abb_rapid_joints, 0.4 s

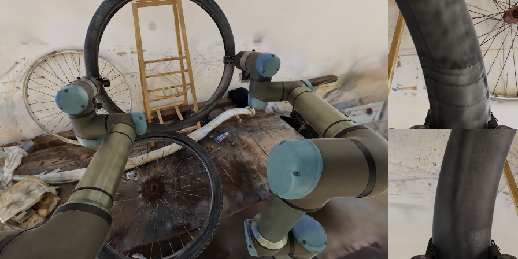R joints 65 -91 99 -173 -74 0, 677 -397 565, 96 -14 -26, 16 98 7, 44. L joints 69 -79 85 -172 -78 3, 769 212 563, 96 -14 -25, 16 98 9, 44. Camera -66 118 908, 69 -28 -67, -42 -91 -4
T_ROB_R: MoveAbsJ [65.0,-91.4,99.3,-172.8,-74.5,0.1], vmax, fine, tool0;
T_ROB_R: g_MoveTo 44.0;
T_ROB_L: MoveAbsJ [68.9,-78.5,85.5,-172.3,-77.9,2.5], vmax, fine, tool0;
T_ROB_L: g_MoveTo 44.0;

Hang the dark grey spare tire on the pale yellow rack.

T_ROB_R: MoveAbsJ [65.9,-90.4,98.1,-173.4,-75.4,0.6], vmax, fine, tool0;
T_ROB_R: g_MoveTo 5.5;
T_ROB_L: MoveAbsJ [69.5,-77.7,84.2,-172.5,-78.6,2.3], vmax, fine, tool0;
T_ROB_L: g_MoveTo 5.5;
